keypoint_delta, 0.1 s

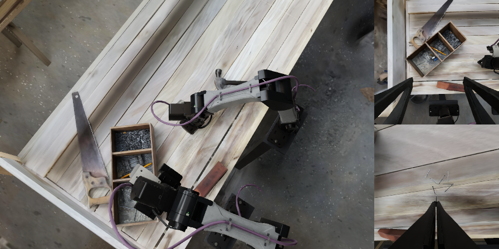R 16 1113 307, -8 100 -1, 68 6 73, 1. L -104 855 50, -40 88 27, 55 0 83, 90. Camera 1169, 0 96 27, 100 0 0

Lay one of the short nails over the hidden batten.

R484489532498500508497500495 L500500500
